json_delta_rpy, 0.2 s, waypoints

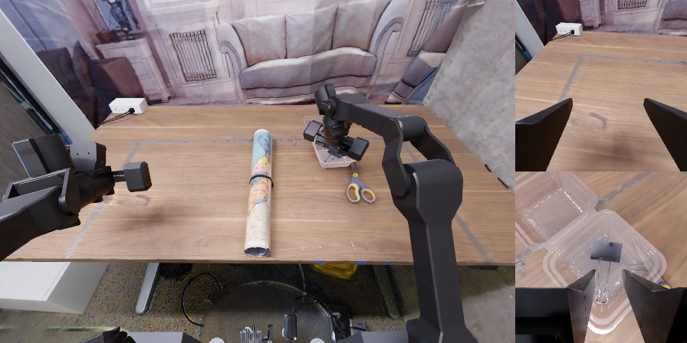R 556 -228 63, 40 -32 -86, -61 -79 0, 32. L 369 362 158, 84 10 -53, 11 -99 0, 86. Camera 6 22 541, 69 1 -73, 0 -100 -1

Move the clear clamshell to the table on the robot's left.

{"right": {"position": {"x": -6.5, "y": 14.1, "z": 16.7}, "rotation": {"roll": -6.1, "pitch": -2.3, "yaw": 13.8}}}
